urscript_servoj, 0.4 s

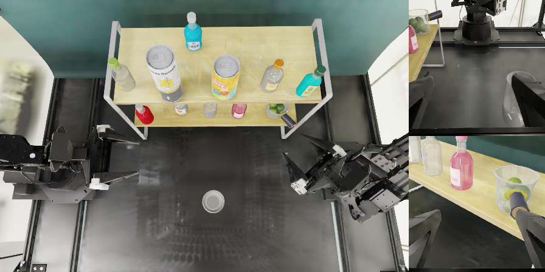R joints 51 -22 66 99 -96 -47, 35 -235 240, 76 64 -4, 65 -76 3, 68. L joints 1 -53 69 0 -14 0, 1 178 291, 1 -100 -5, -100 -1 1, 68. Camera -117 -4 894, 27 2 -96, 0 -100 -2
servoj([0.8821, -0.3860, 1.1526, 1.7280, -1.6791, -0.8180]) # right
rq_move(0) # right
servoj([0.0129, -0.9211, 1.2039, -0.0042, -0.2367, -0.0007]) # left
rq_move(0) # left

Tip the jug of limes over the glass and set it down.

servoj([0.8308, -0.2774, 1.0528, 1.8713, -1.7358, -0.7620]) # right
